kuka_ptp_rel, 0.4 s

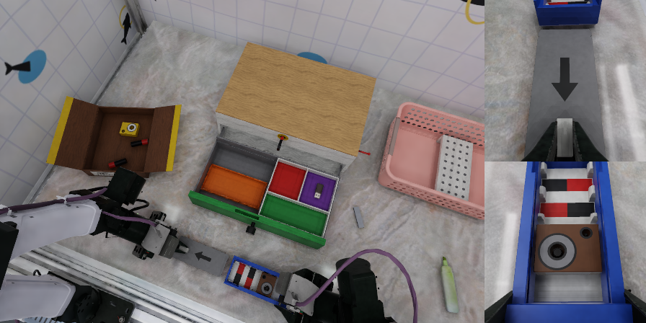R joints 31 83 24 -5 -39 -50, 173 -84 31, 0 72 -70, 100 0 -1, 62. L joints -2 90 24 -23 55 90, 178 165 26, 1 -82 -57, -100 1 -2, 10. Camera 144 0 753, 36 14 -92, 35 -94 0

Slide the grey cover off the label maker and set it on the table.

R: PTP_REL {A1 0.05, A2 0.03, A3 0.01, A4 0.05, A5 0.01, A6 0.05}
R: GRIP(47.6)
L: PTP_REL {A1 -0.01, A2 2.02, A3 -0.62, A4 2.65, A5 -0.08, A6 0.00}
L: GRIP(5.6)
